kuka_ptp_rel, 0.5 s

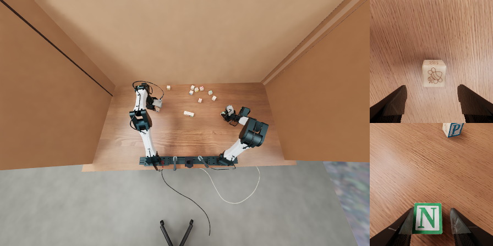R joints -26 116 57 -3 -43 -52, 412 -333 27, 61 43 -67, 59 -81 1, 45. L joints 7 143 130 -82 10 111, 461 294 54, -7 -18 -98, -98 21 3, 61. Camera 27 36 906, 32 -1 -95, -1 -100 1

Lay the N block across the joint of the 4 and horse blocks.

R: PTP_REL {A1 0.00, A2 -0.06, A3 -0.51, A4 0.80, A5 -0.03, A6 0.26}
R: GRIP(37.5)
L: GRIP(62.0)
